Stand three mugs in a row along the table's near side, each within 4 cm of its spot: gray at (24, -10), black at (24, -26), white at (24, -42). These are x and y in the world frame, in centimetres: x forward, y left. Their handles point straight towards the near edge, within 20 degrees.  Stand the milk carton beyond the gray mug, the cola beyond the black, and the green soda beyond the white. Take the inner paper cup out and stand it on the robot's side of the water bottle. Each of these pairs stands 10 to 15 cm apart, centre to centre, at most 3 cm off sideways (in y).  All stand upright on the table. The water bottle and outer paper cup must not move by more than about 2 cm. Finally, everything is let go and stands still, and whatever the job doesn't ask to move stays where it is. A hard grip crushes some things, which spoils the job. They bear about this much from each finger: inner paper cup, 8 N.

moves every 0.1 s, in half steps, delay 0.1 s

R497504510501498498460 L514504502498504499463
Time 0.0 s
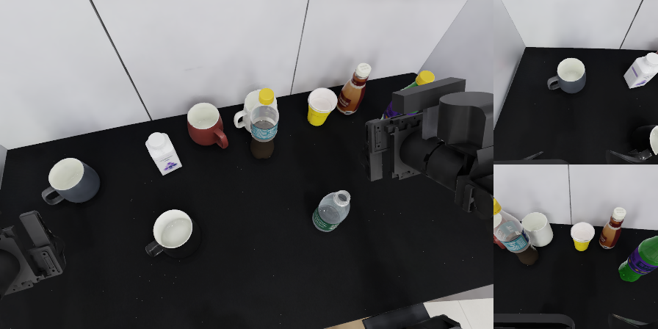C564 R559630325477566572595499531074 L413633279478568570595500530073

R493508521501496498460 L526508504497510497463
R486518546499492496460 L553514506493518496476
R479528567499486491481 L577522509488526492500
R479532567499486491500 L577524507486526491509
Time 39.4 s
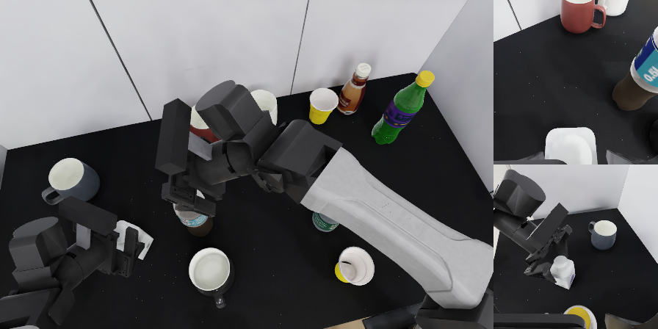C564 R472624303417556497498502600067 L437664290529567568593498463075

R568448530505534497500 L485412489
R568486551504542495470 L486412483501498498462
R566520571501548490470 L487416481497496497462
R553536573499542489483 L491440481493498496475
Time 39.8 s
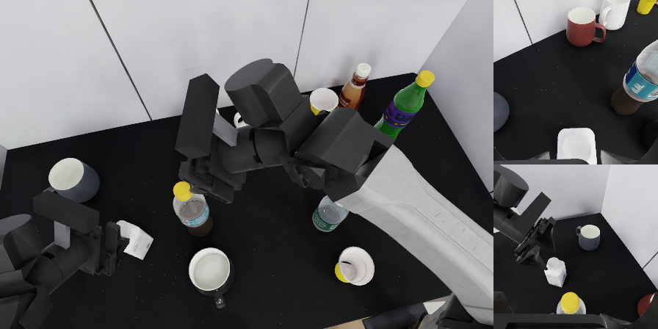C564 R481616306418556510512499599032 L435650289527565571594500465039

R545542583500542492505 L478462497489494496500
R543538583504540495500 L467478513485490495510
R541532582505538497500 L459486523483488495500
R546528588507538498500 L453500536483488495500
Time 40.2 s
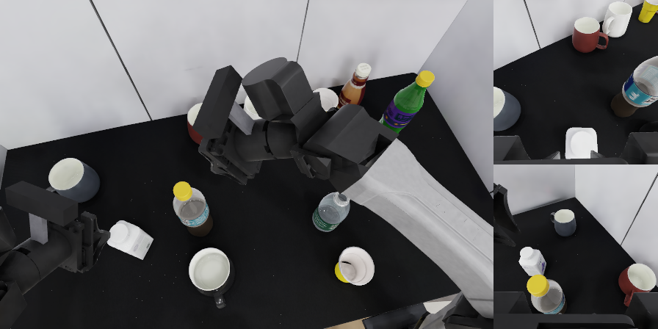C564 R487625317425561523530500596036 L430643291525567570595498468036

R545522590508538500500 L453512538483488495500
R543520585508536500500 L455514536485490495500
R545528585506536500500 L455514538487490496500
R544532587507538498500 L454510540489490496500
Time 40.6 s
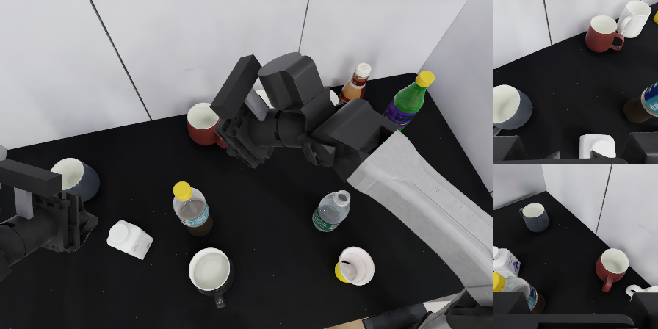C564 R493628327429562535543498590036 L425644296523571567596494472036

R543536583505536497500 L456508539491490495500
R544544587503538497500 L455510538491488495500
R545552590501538496500 L455512536489488495500
R542560587500536494500 L460512536489490495500
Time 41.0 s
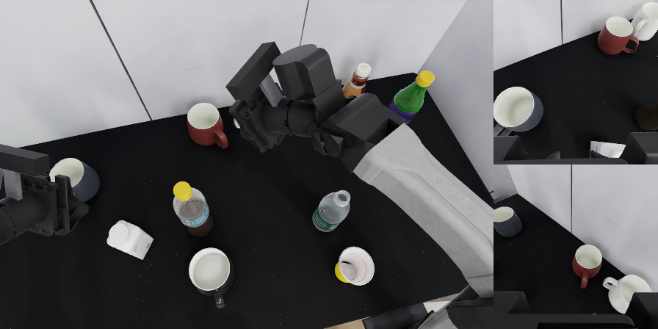C564 R500629338437560549558495581036 L418644302521573565597492477036

R546568588498536493500 L459512537489490495500
R548570588496538492500 L460514534489490495500
R545564585498536493500 L461514530489490495500
R546560588498538493500 L462518528489488495500
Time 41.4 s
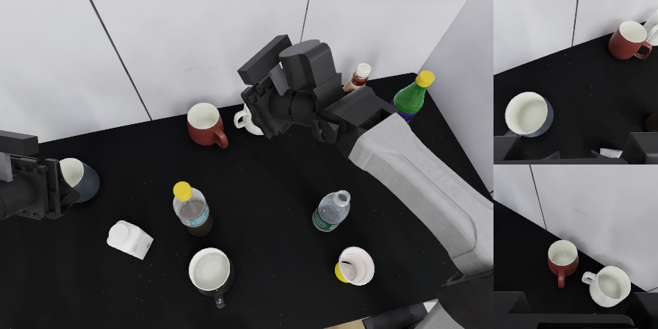C564 R506637349447563557570494572036 L412644308520574564598490480036

R545552590502540494500 L462520528487488494500
R540540586503538497500 L464522527489488495500
R538534579505536497500 L466524527489490496500
R534532571504534499500 L471528520489490496500
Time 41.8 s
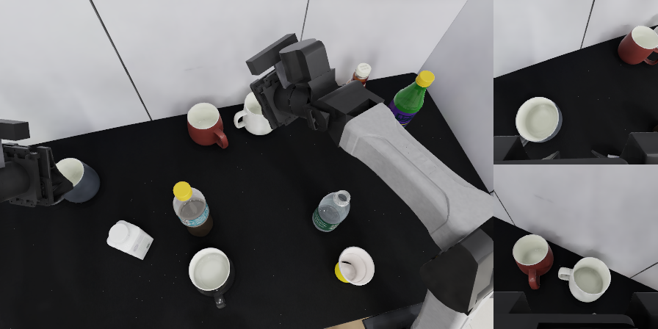C564 R511644358458566562579492561036 L408645312520575563598488484036

R530532564504530499500 L473526519489490496500
R524528551503524499500 L477524514490490497500
R521526546503522499500 L477524512490490497500
R518524541503522499500 L480524510492492498500
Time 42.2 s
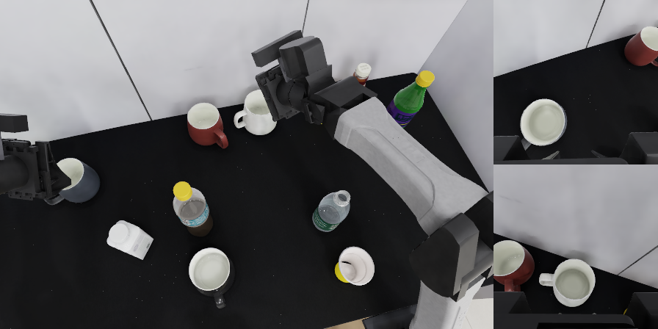C564 R514647364467566567585491551036 L406647315519577560598487486036

R518526537503520499500 L479524512493492496500
R518528535501520498500 L480526510493492496500
R517528533501518498500 L482524511494492498500
R517528533501518498500 L482524511494492498500
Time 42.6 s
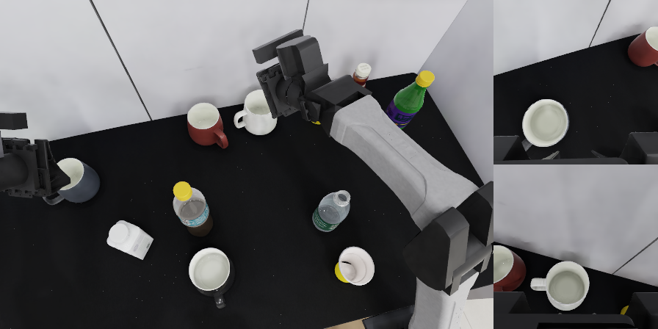C564 R515649367471566569588490546036 L405648316519578560598486488036

R520530531501518498500 L484524512494494498500
R518528529501516498500 L484524512494494498500
R515524526501512498500 L484522510494494498500
R514520523501510498500 L487520507496494499500
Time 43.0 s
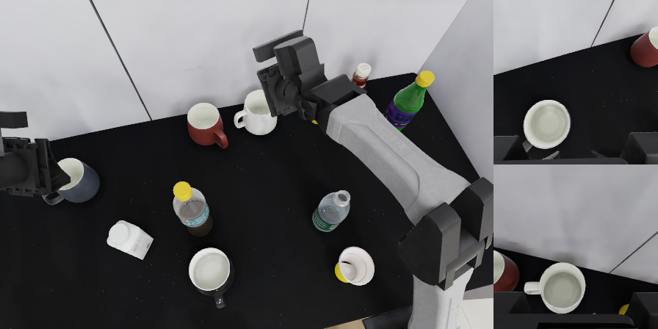C564 R516651368475566570590489542036 L404649317519579559598485489036

R512516521502508501500 L487518507496494499500
R513516519500508500500 L487516507496494499500
R514518517500508500500 L487516507496494499500
R512518516501506498500 L487514507
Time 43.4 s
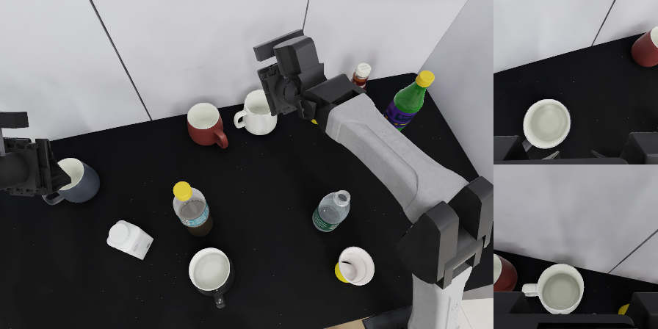C564 R517651370476566571591490540036 L404650317518579559598485490036

R507514511 L491512503
R500506506 L493504502
hold
L501496503
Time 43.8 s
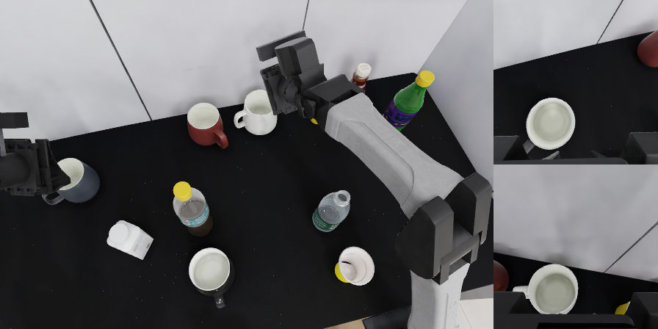C564 R518653371478566572592489538036 L403651317517580558598485492036

hold
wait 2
R496502505
R494504513
R489518534
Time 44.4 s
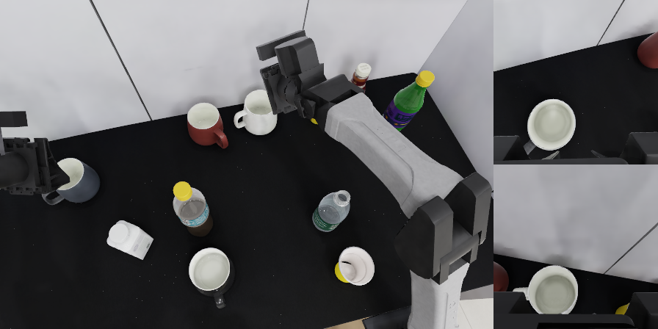C564 R518653372478566572592489538036 L403651318517579558598485492036

R487532548
R491550548
R497558535
R501552523494498498500
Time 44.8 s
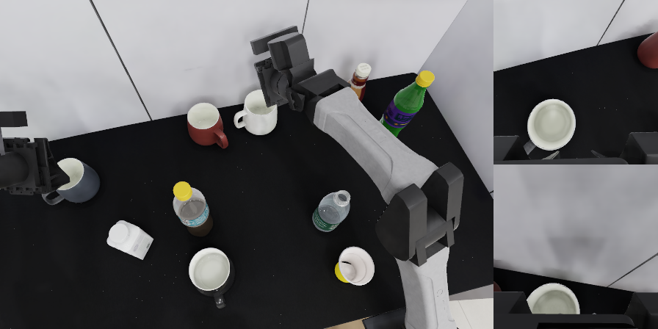C564 R515658379478565573592489537036 L403651318517579558598485492036

R498532520
R494516519
R493508517
R493506515
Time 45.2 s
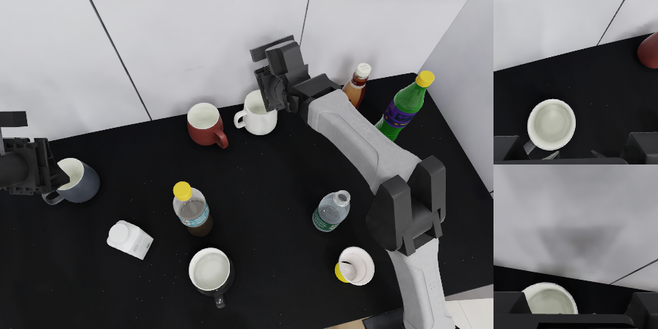C564 R515666382480567571592489537036 L403651318517579558598485492036

R496510513
R497508510
R498512508
R498514508
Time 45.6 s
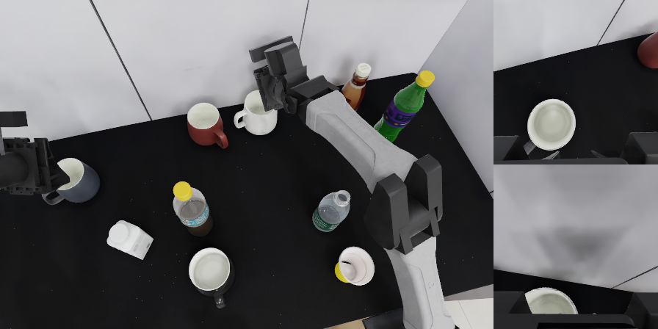C564 R514667383480566572592489537036 L403651318517579558598485492036

R498510506
R501510504
R501510503
R501510503
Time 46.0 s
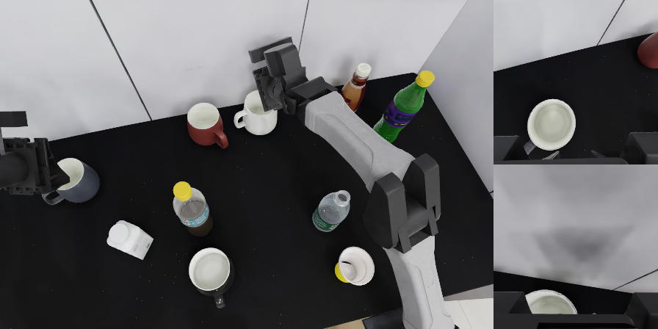C564 R514668384479565573592489536036 L403651318517579558598485492036

R502512501
R503512499
R503512499
R503512499
R503512499
R503512499
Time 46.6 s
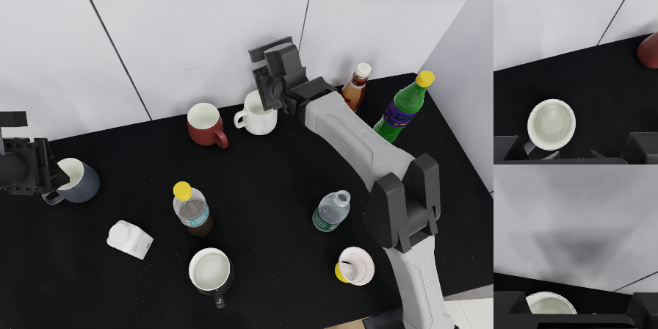C564 R514668384478565573592489537036 L403651318517579558598485492036

R503508499
R503506497
R501504496
R501502496
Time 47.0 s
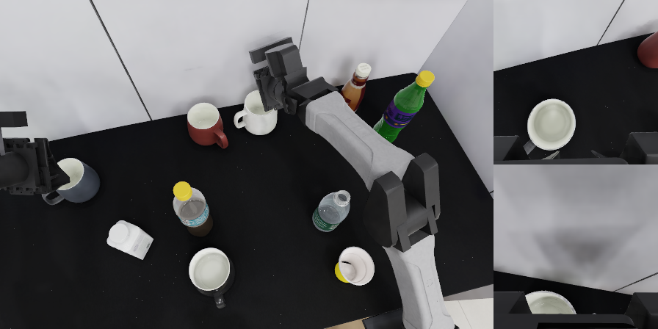C564 R514669384478566572592489538036 L403651318517580558598485492036

hold
hold
hold
R501498498500500500464
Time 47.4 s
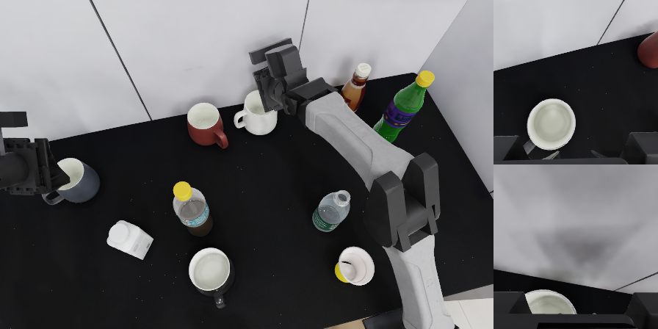C564 R514669384478566572592489538036 L403651318517580558598485492036

R500496500500500500464
R500490500500500500478
R500482500502502501494
R500468500502502501494
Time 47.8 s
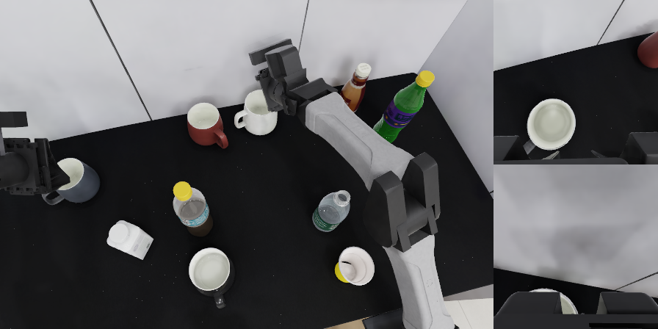C564 R514670384478566571592489539007 L403651318517580558598485492036

R500454500500500500494
R500440500
R496428505
R495424509509502505494
R493426510511502505494
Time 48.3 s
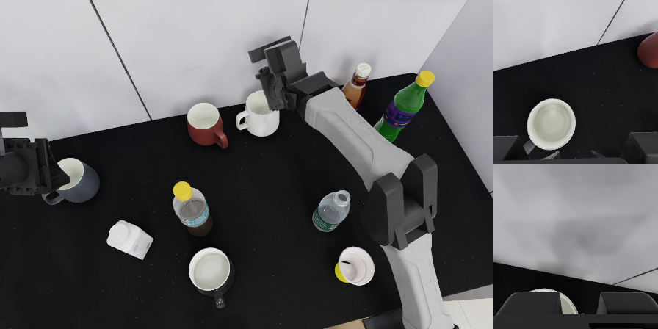C564 R515668383479570568591488539007 L403651318517580558598485492036

R493438510510502507494
R492444512510502507494
R491446516512502508494
R491448516512502508494
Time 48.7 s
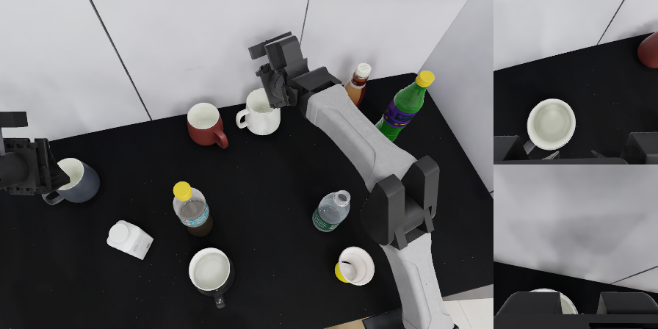C564 R515666382480571567591488540007 L403651318517580558598485492036

R488448517514502509494
R488448517514502509494
R488450517514502509494
R491458514511502505494
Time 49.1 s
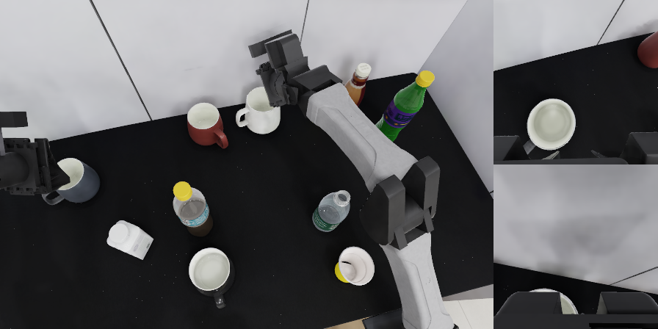C564 R515663383479569569591488539007 L403651318517580558598485492036

R493472510509502505494
R496482505505502504494
R497496501
hold
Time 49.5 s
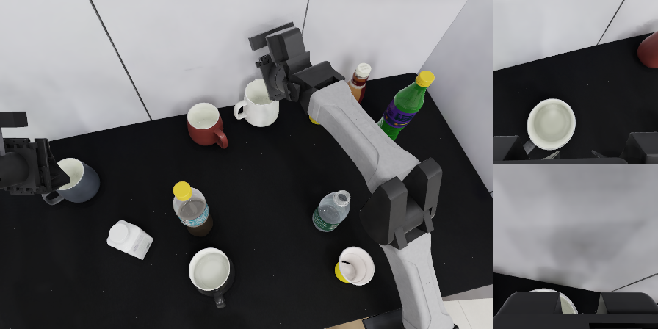C564 R514659384478567571592489538007 L403651318517580558598485492036

hold
R499500496500494500494
R500500492500488500494
R501500477500472500494
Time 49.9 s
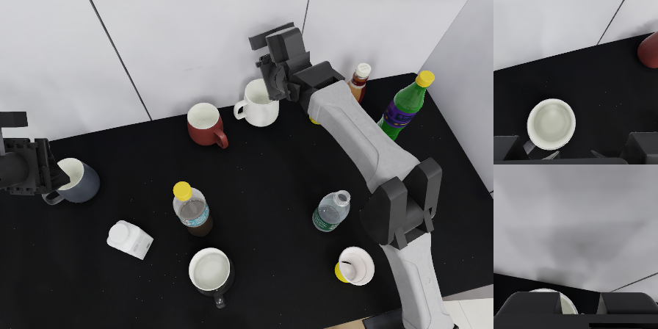C564 R514660384478567571592489538007 L403651318517580558598485492036

R503492463500460500494
R501468444504448501494
R496442440510442507494
R484428430514440509494
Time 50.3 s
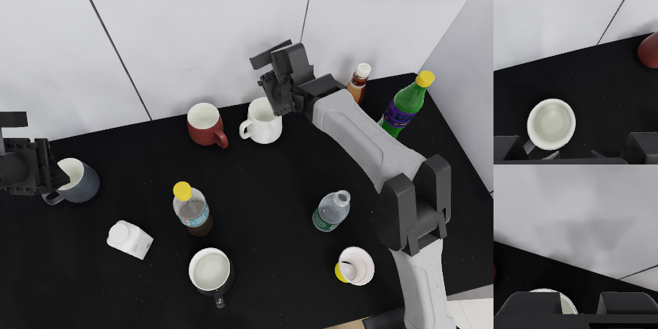C564 R516668375469573561583490555007 L403651318517580558598485492036

R474432423513440511494
R472446435512450508494
R470464428508452507494
R471476418507452504494
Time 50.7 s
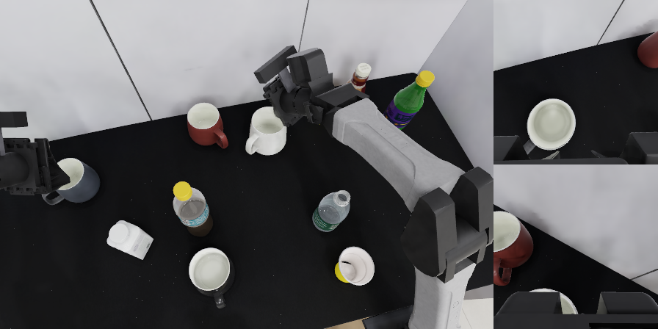C564 R515661366453569555570490571007 L403651318517580558598485492036

R472484414503454503494
R468480402503452503494
R466476401505450506494
R470476403505452506494
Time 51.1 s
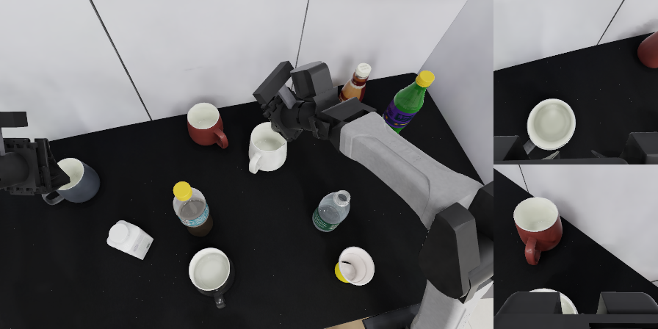C564 R513662353444570545556491582007 L403651318517580558598485492036

R475478400505452506494
R477482399505450506494
R482486398503452505494
R485490393503452505494
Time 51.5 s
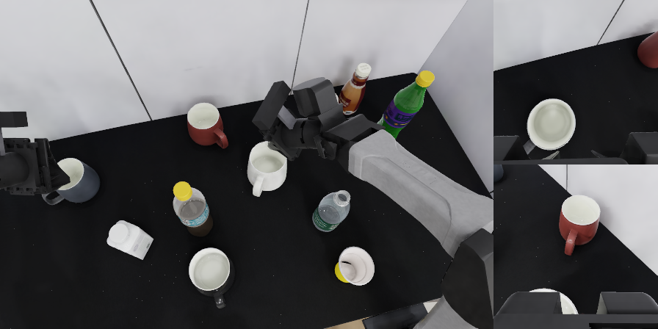C564 R511660340436568535539490591007 L403651318517580558598485492036

R488492390500450506494
R494496391501452504494
R497498390499452504494
R503502384497450503494
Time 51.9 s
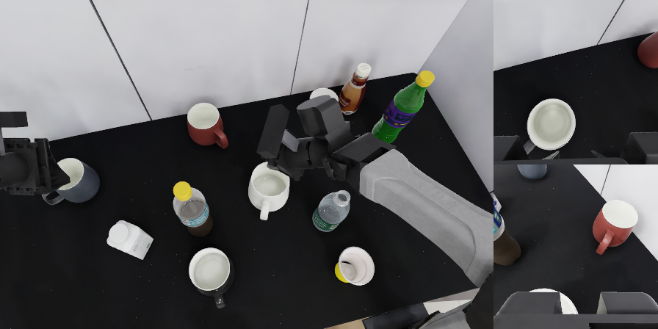C564 R511659327429567524522489597007 L403651318517580558598485492036

R507508383495452503494
R513512378493450502494
R516516375492450500494
R516516383492454500494
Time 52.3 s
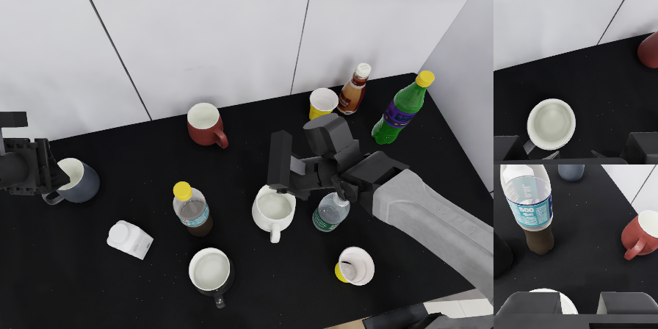C564 R512659316426566513506487599007 L403651318517580558598485492036

R516518390490456499494
R515518400489460501494
R515520411489464501494
R513518426489472501494
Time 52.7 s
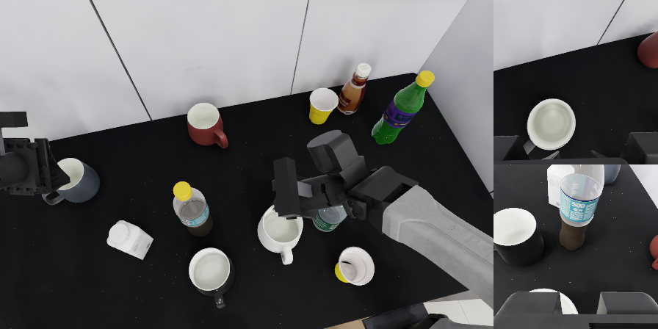C564 R513660305425566501490487599007 L403651318517580558598485492036

R511522438490478499494
R508526446490480499494
R508528448490482499494
R506522454489484501494
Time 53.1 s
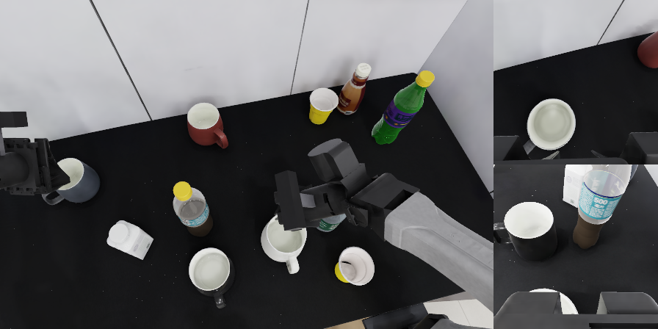C564 R515663300426567496483487598007 L403651318517580558598485492036

R504520459489486501494
R501518465491488503494
R500522466491488503494
R502524467491490503494
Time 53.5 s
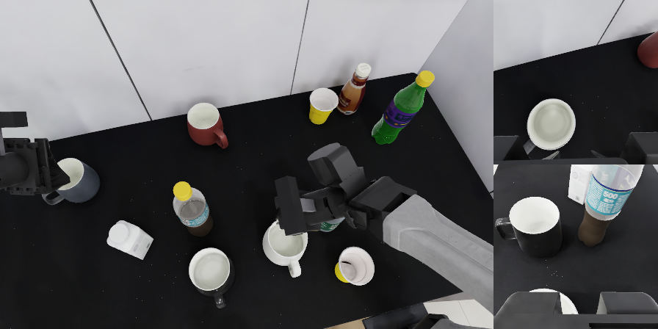C564 R515665299426567494481487597007 L403651318517580558598485492036

R500524466491490503494
R499518468491490503494
R499512470491490503494
R499510470491490503494
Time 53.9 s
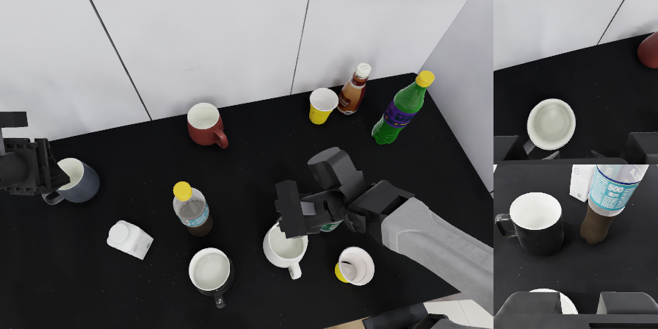C564 R515667299426567494481487597007 L403651318517580558598485492036

R499510470491490501494
R499510468489490501494
R501510469489490501494
R501510471489490501494
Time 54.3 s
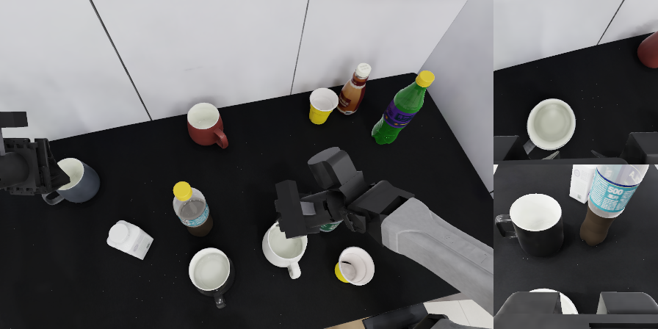C564 R515667298425566493480487597007 L403651318517580558598485492036

R503512476490494499494
R506510481492496498494
R505508489495498496494
R504506495
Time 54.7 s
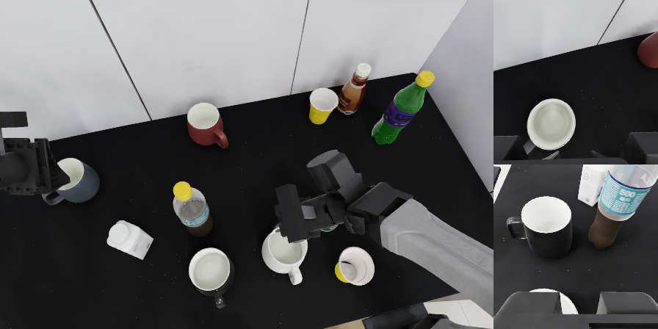C564 R515668295425565489477491597007 L403651318517580558598485492036

hold
hold
hold
hold
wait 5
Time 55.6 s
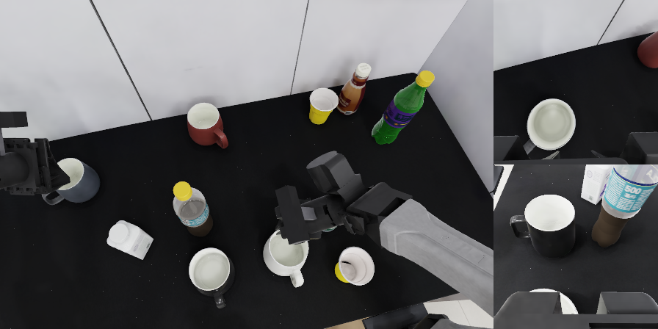C564 R515668295426566488477492597007 L403651318517580558598485492036

R499498504
R499498504
R499498504502500501528
R499498504502500501528
R499498504502500501525
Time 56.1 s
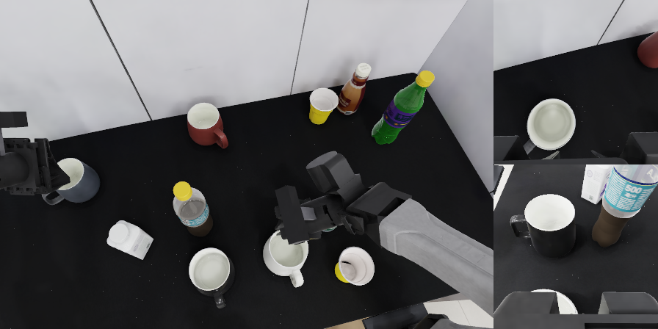C564 R515668295425565488476492597031 L403651318517580558598485492036

hold
hold
hold
hold
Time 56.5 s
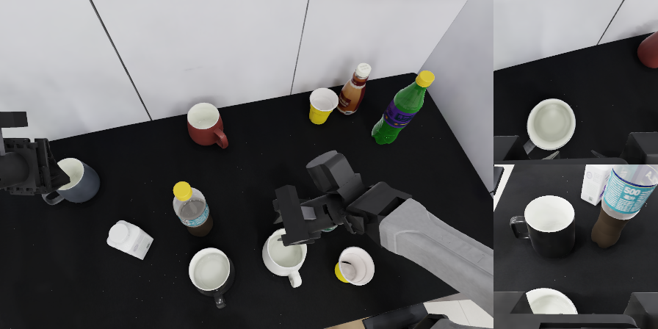C564 R515668295425565488476491597035 L403651318517580558598485492036

hold
R504492501
R506482502
R510462503
R515448500
R525424500496504499500
R535408496494508498500
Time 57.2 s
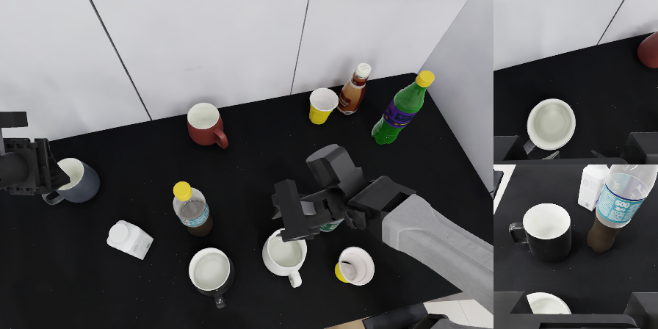C564 R514661297425565489476489597035 L403651318517580558598485492036

R560404510494524500532
R579412521489538501532
R598426529485548502520
R602436534482552503500
